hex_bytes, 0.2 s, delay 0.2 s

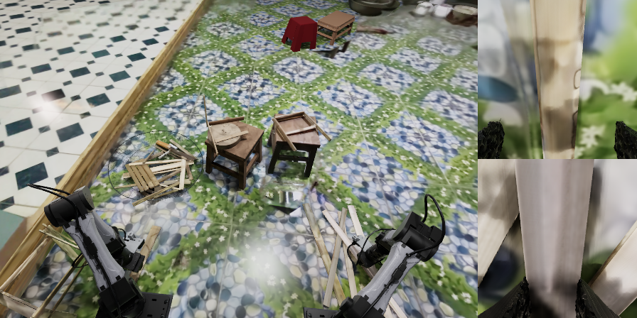R 619 1115 331, -1 100 2, 91 1 42, 31. L -423 1062 290, -1 100 0, 98 1 -20, 77. Camera 843, 3 76 65, 100 -3 0

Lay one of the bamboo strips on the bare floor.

8027FE7EE8028087FACEF800800800800800800320
